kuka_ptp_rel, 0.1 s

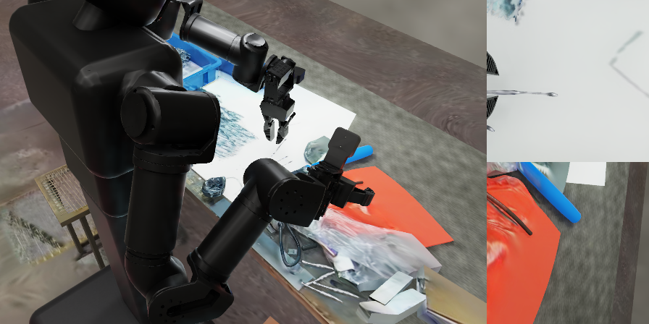R joints 24 -15 -31 -152 -7 72 39, 368 -347 176, 78 20 -59, 24 -97 -1, 94. L joints -74 13 -95 -75 161 7 77, 454 -24 46, 0 1 -100, 31 -95 -1, 17. Camera -264 -718 924, 46 54 -70, 76 -65 0

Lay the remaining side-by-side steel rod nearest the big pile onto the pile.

R: GRIP(94.4)
L: PTP_REL {A1 0.12, A2 -0.52, A3 0.19, A4 0.65, A5 0.18, A6 -0.44, A7 -0.06}
L: GRIP(17.9)
